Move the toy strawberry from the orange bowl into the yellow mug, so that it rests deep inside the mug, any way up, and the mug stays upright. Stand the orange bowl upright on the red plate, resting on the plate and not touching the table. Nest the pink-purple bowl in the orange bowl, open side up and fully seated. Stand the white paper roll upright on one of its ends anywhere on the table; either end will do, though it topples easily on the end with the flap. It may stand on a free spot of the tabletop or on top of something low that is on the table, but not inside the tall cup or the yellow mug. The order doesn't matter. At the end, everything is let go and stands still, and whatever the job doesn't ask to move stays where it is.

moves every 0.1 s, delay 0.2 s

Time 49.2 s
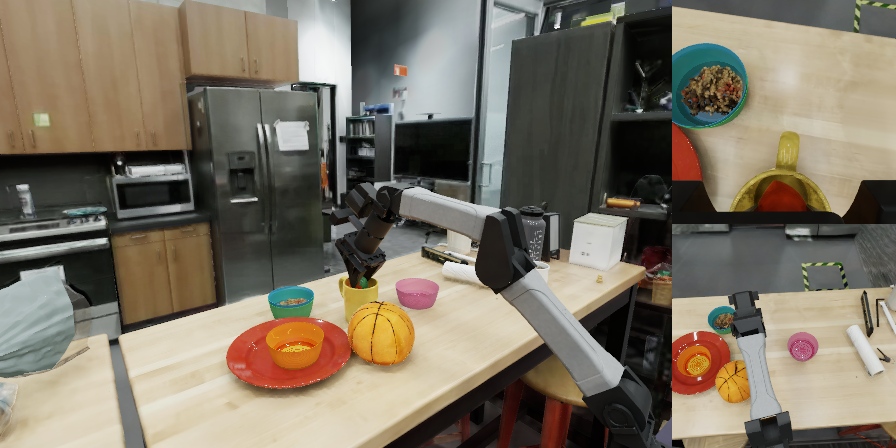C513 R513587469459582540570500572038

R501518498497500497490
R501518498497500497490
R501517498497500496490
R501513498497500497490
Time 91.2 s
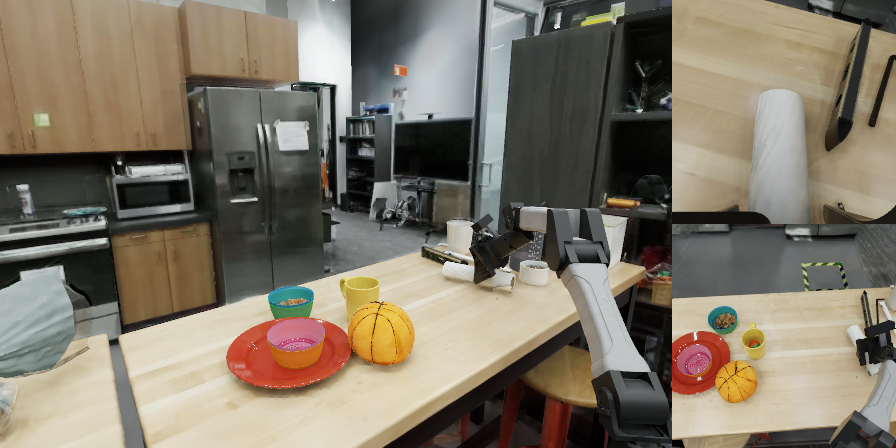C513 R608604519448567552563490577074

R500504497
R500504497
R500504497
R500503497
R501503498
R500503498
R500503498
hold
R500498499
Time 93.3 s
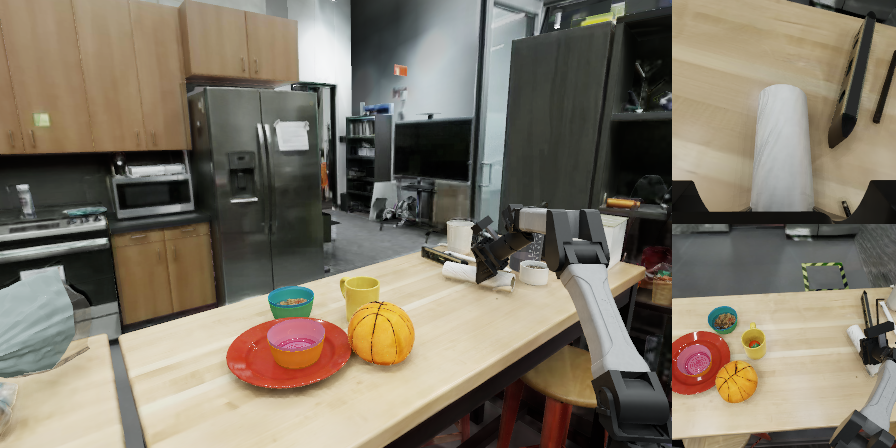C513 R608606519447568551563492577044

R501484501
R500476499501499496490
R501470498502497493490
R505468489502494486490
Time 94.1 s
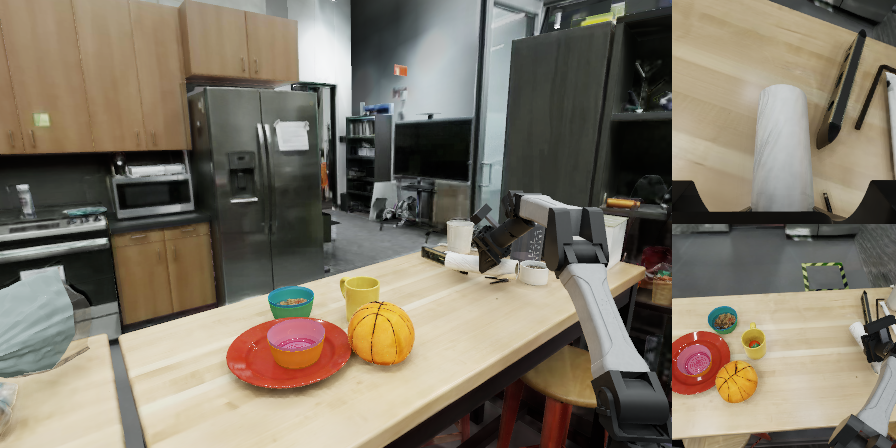C513 R610597517454573550558483579044

R518458466501489471490
R520463468500489471490
R521469470499490471490
R521473472497490471490
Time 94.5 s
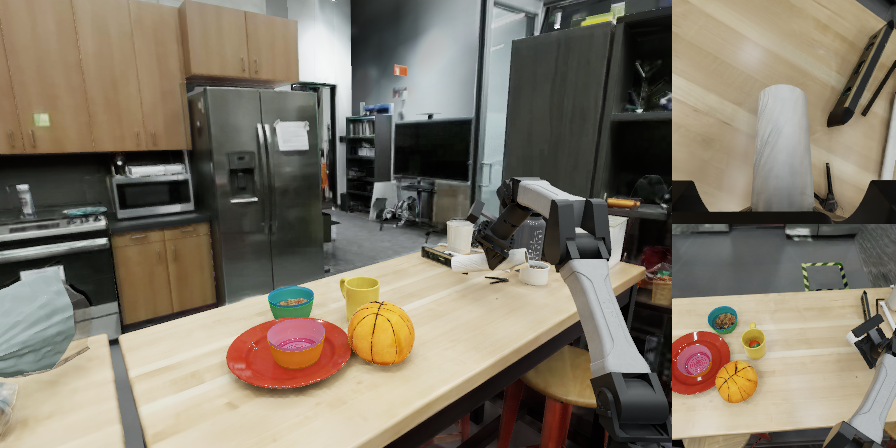C513 R612589507469584544544472585044

R521475474497490471490
R521476476496489471490
R521475478496489471490
R521475479495489472490
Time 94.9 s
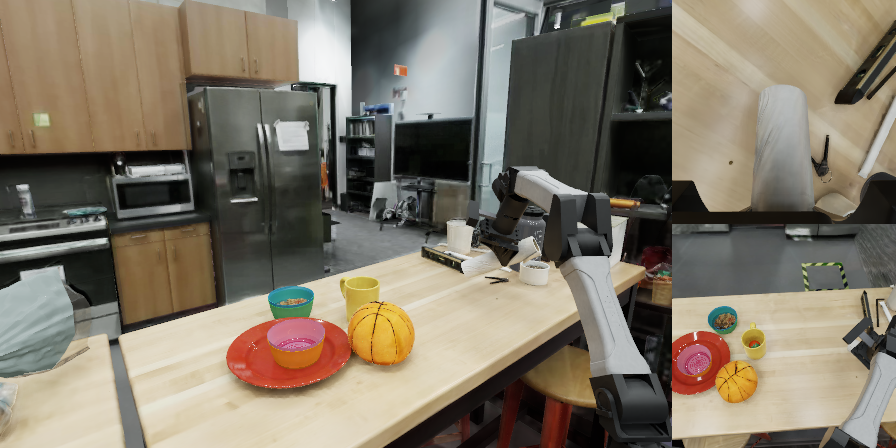C513 R617584500487591539527466590044

R521476479494489472490
R520478480494489472490
R520478480494489472490
R520480480494488473490
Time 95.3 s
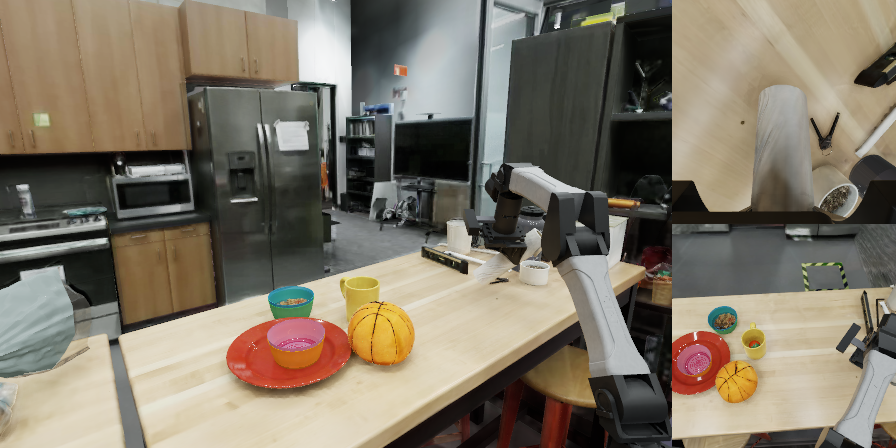C513 R621581495507594532509467594044

R520482482495488473490
R519484484496488473490
R517484489498488473490
R512482497501490480490
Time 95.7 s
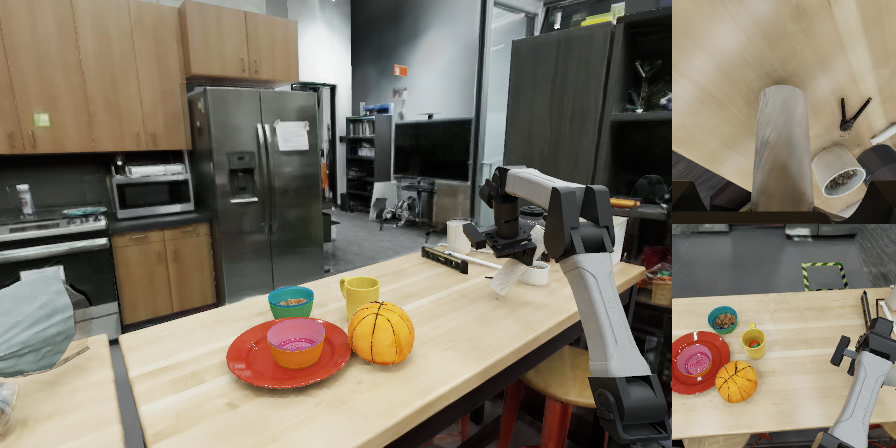C513 R626581488527593524491478597044

R510482501502491482490
R510482502502491483490
R509484499501491483490
R507486499500491482490
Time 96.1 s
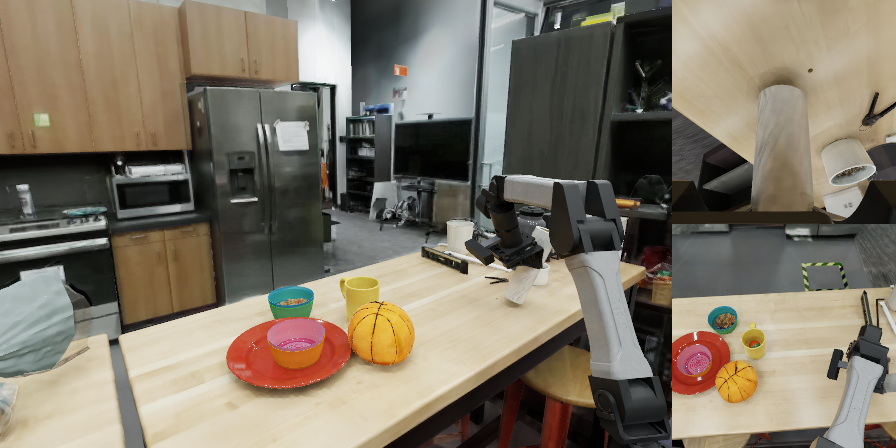C513 R629581484542588522478487597044

R506487500500491482490
R505486502501492485490
R504486503501492486490
R505488503500493486490
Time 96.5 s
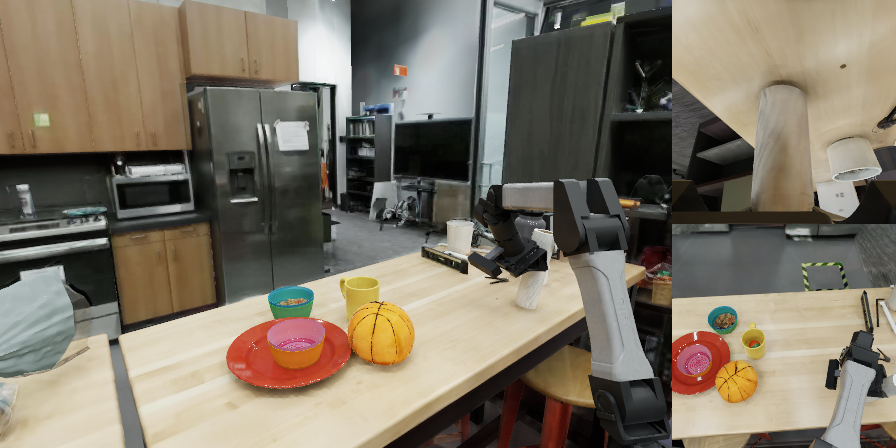C513 R631582482553582522468496595044

R503487503501495489490
R501487504502496493490
R501487503502498496490
R501487503503498497490
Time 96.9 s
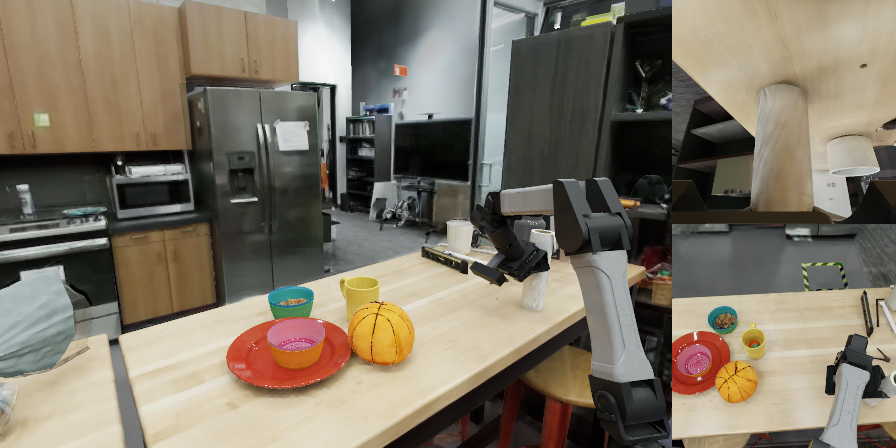C513 R631583482560576523462501593044

R501487502503499497490
R501488502503499498490
R500488502503499498490
R500491501
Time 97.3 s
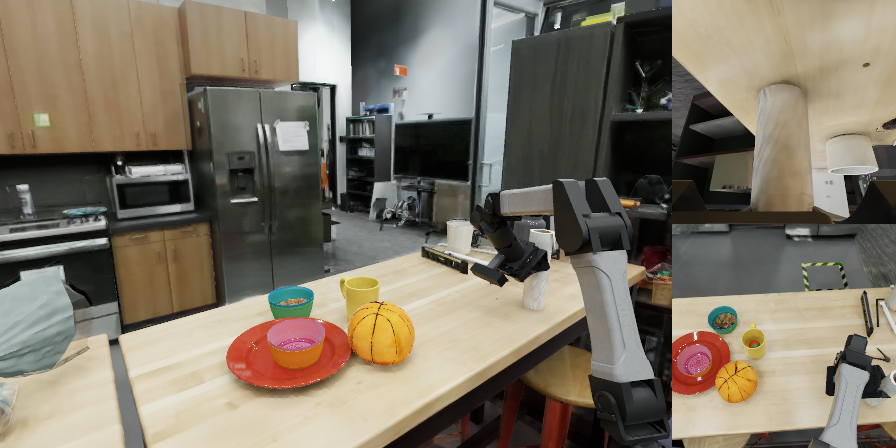C513 R632582482562575524461502592044

R499494501
R499498501
hold
hold
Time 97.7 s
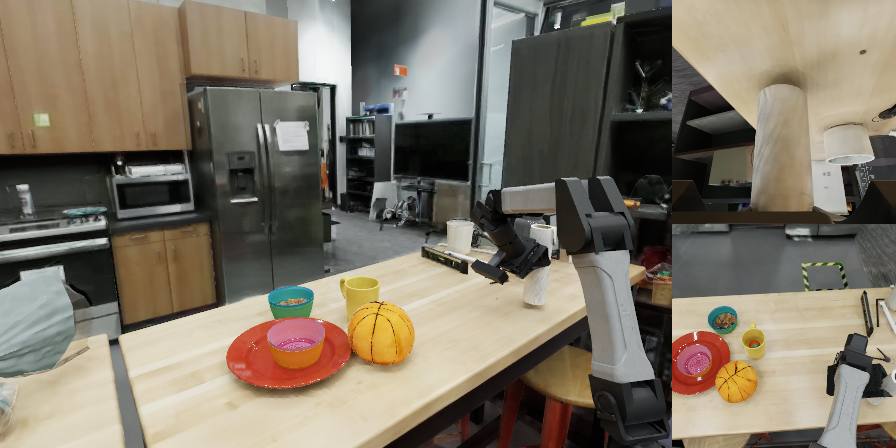C513 R632579482563573526461501592044

hold
R500504501
R500507501
R500509501
R500512500
R500514499
R500513499
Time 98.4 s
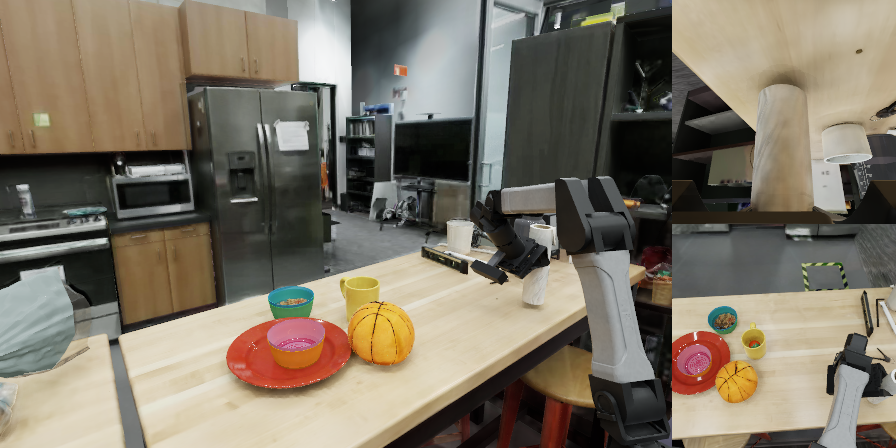C513 R632580483562573527461499592044

R500513499
R500513500
R500513500
R500513500
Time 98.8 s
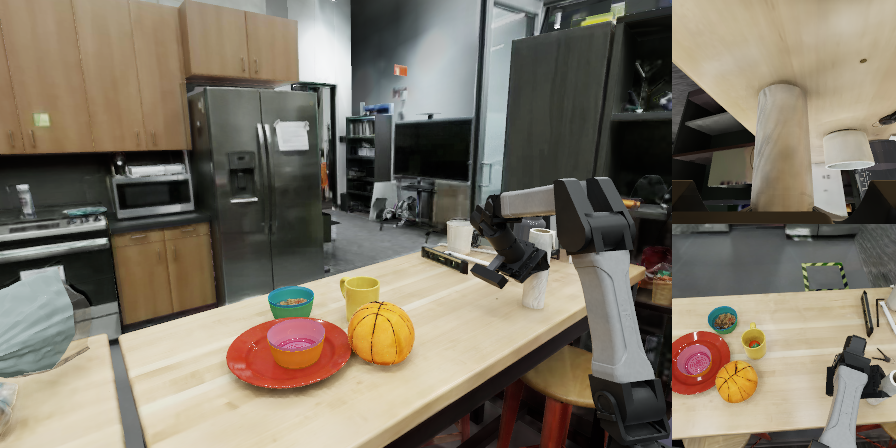C513 R632582483563573527461500592044

R500500500500500500490
hold
hold
hold
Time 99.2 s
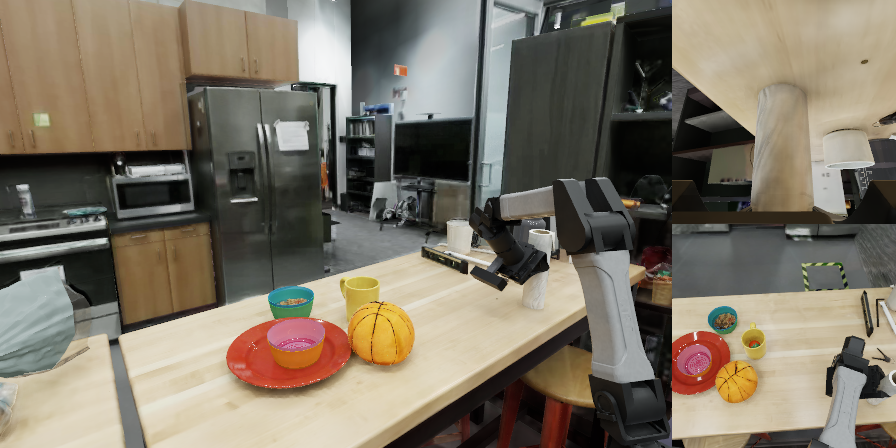C513 R632583483564572528461500592044

R500500500500500500532
R500500500500500500532
R500500500500500500531
R500500500500500500511
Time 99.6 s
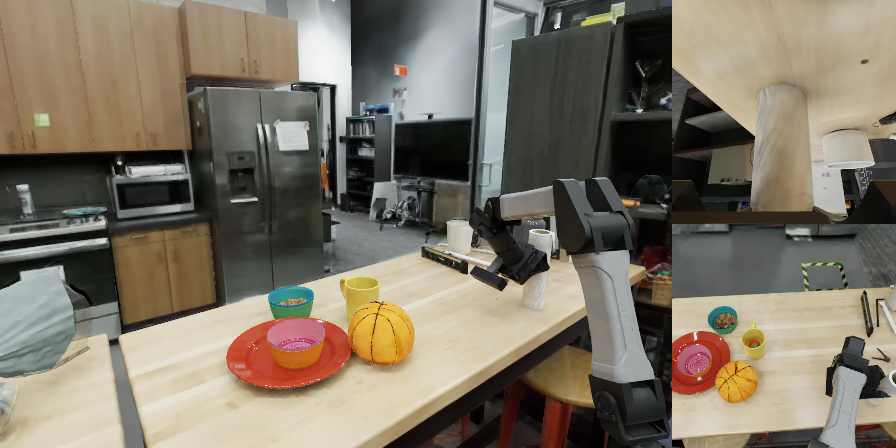C513 R632583483564572528461500592054

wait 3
R495498498
R490496495
R485493493
R482490491
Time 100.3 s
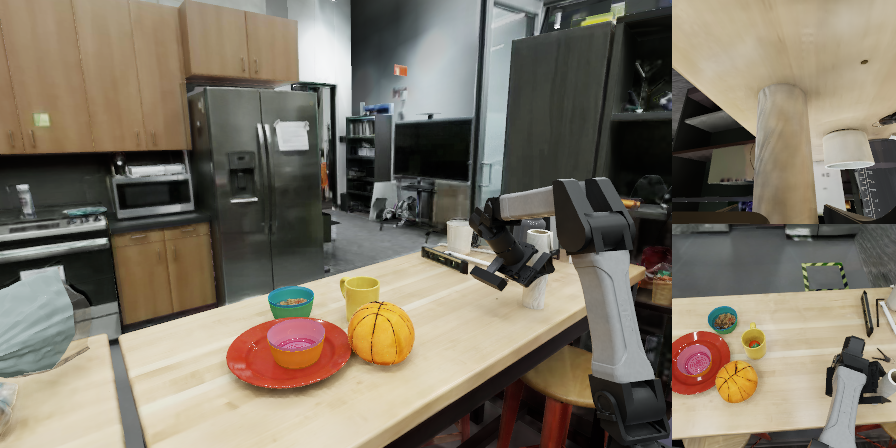C513 R631583483564572528460500592075

R481488489
R482487487
R483487486
R486487486500503500500
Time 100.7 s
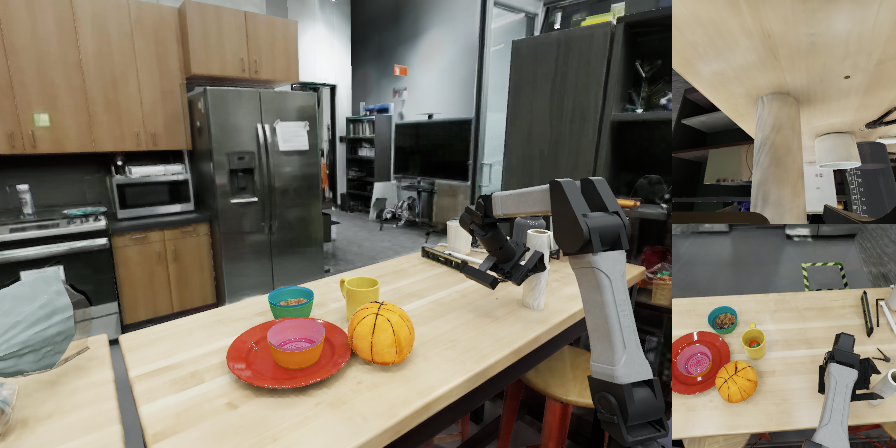C513 R624581481563572529458500591075

R489489487500503500500
R492491489500503500500
R496495491500503499500
R496495492
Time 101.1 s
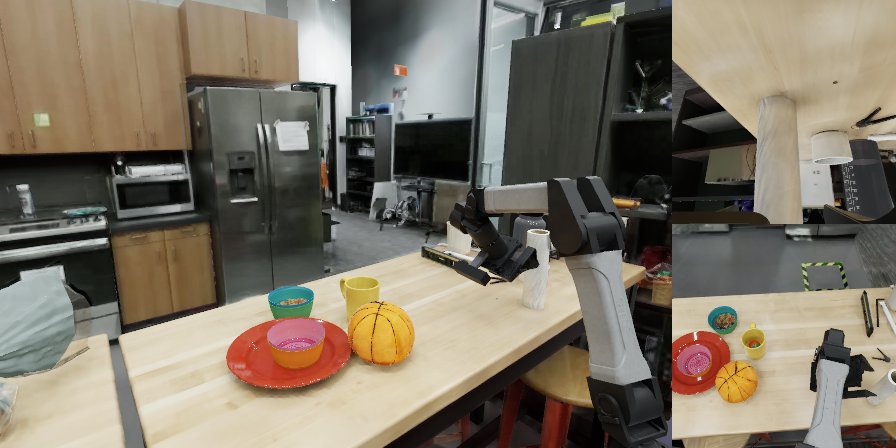C513 R619578479562573529458500591075

R496496493
R494495494
R494495494
R494495495
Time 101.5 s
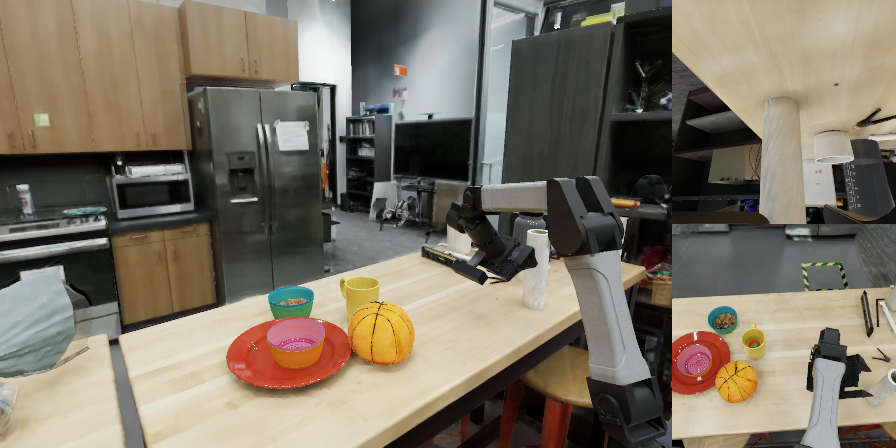C513 R617576477563573528459500591075

R497497496
R499499497
R501500498
hold
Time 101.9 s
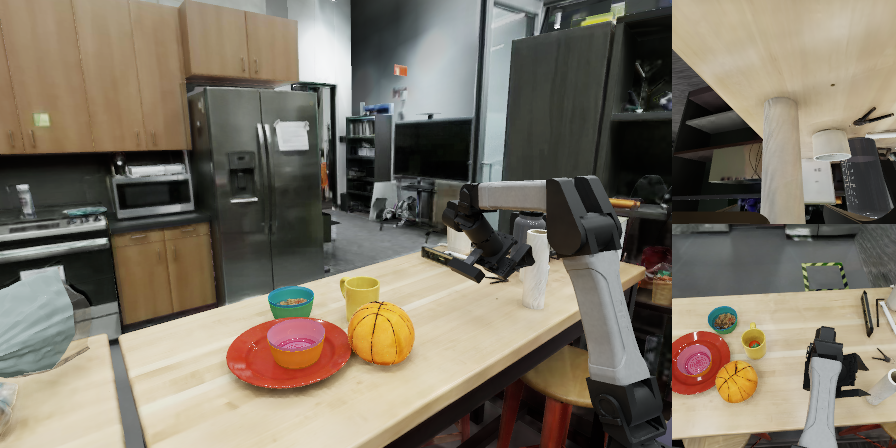C513 R615575476562573528459500591075

hold
hold
hold
hold
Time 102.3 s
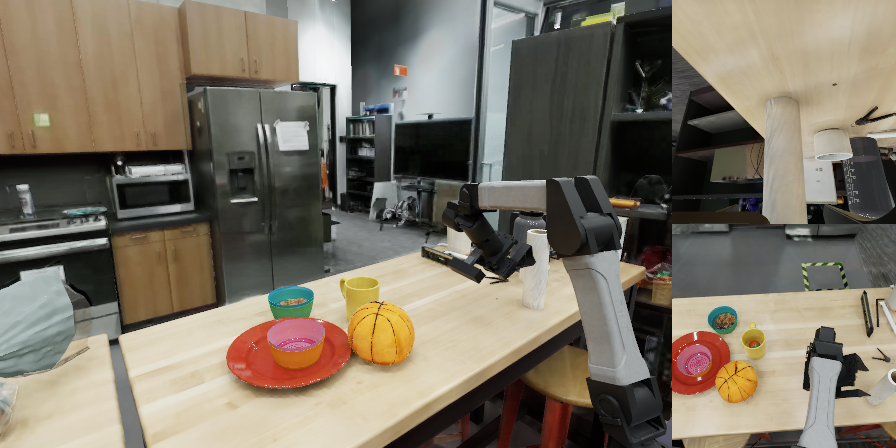C513 R615575475563573528460500592075

R499502501
R499503501
R499503501
R500504501
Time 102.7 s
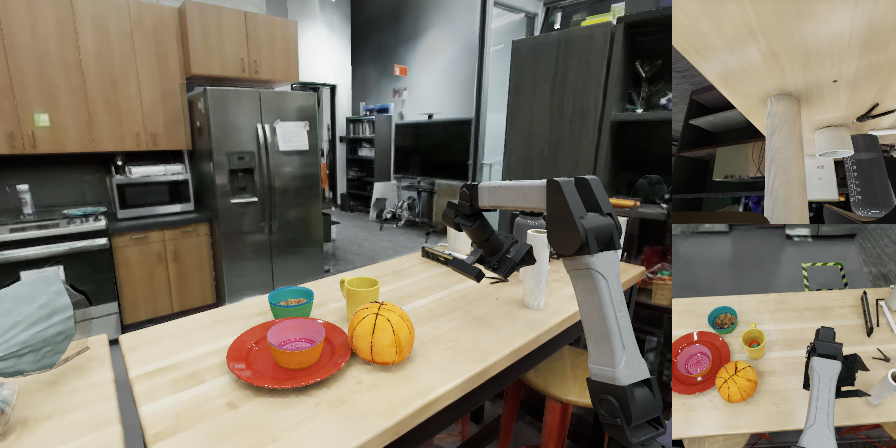C513 R615574475564572528461499592075

R500504501
R500504501
R500503500
hold
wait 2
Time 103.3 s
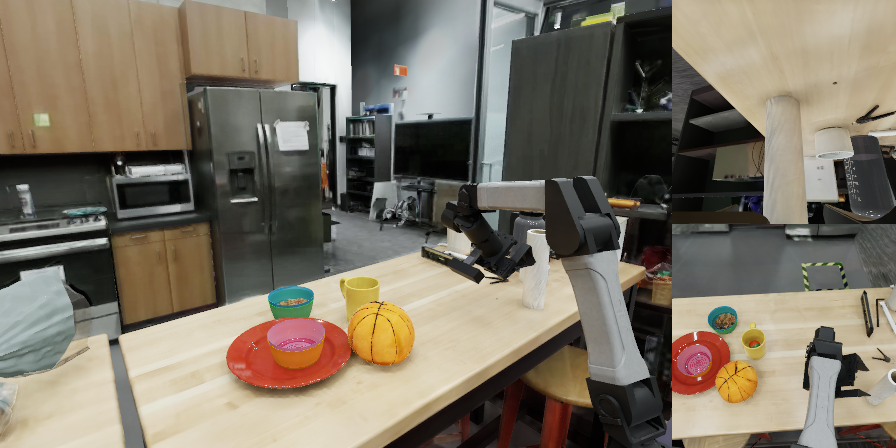C513 R615575476564572528461500592075

hold
hold
hold
hold
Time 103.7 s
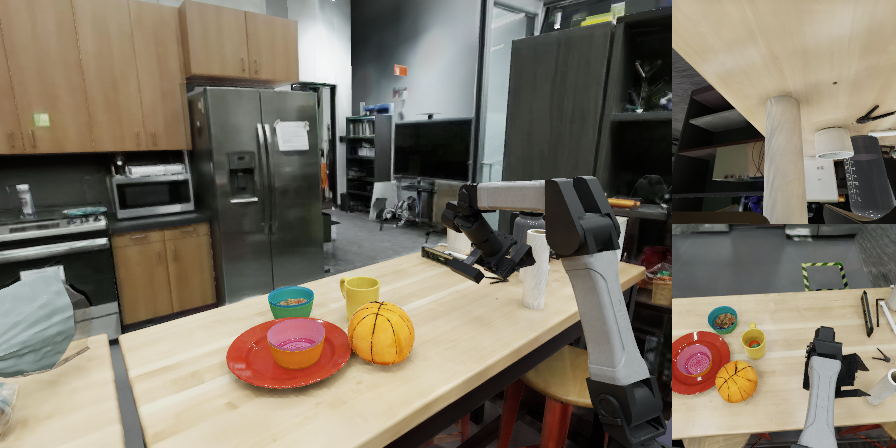C513 R615575476564572528461500592075

hold
hold
hold
hold
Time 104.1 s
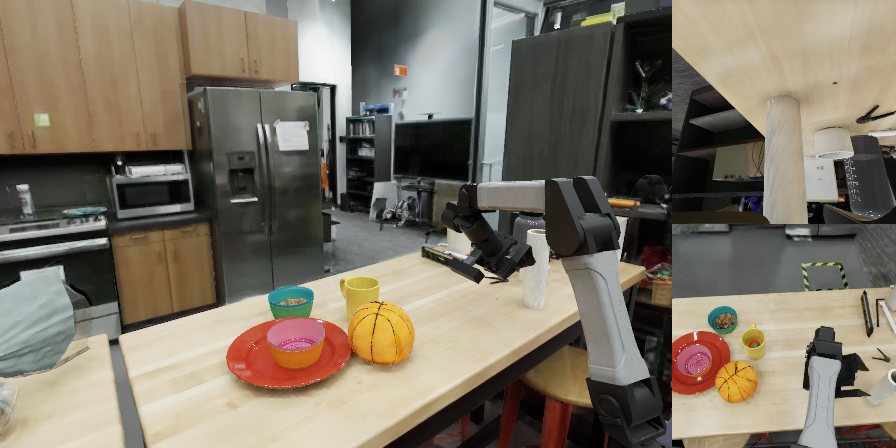C513 R615575476564572528461500592075

done
